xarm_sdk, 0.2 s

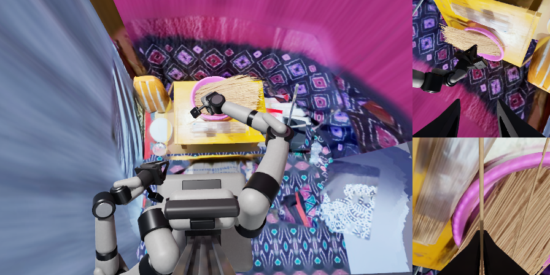R 494 -52 115, 8 -10 -99, 86 51 2, 3. L 171 148 333, 64 -46 -62, 12 85 -50, 36. Camera -5 -4 1196, 31 -1 -95, -1 -100 1
right.set_servo_cartesian([493.6, -52.4, 115.0, 178.8, 7.2, 120.6])
right.set_gripper_position(25)
left.set_servo_cartesian([171.3, 147.7, 332.7, -140.7, 37.3, -161.9])
left.set_gripper_position(340)

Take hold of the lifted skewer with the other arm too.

right.set_servo_cartesian([463.4, -25.6, 159.7, 177.4, 5.1, 129.4])
right.set_gripper_position(10)
left.set_servo_cartesian([171.3, 147.9, 332.4, -140.7, 37.2, -161.9])
left.set_gripper_position(343)
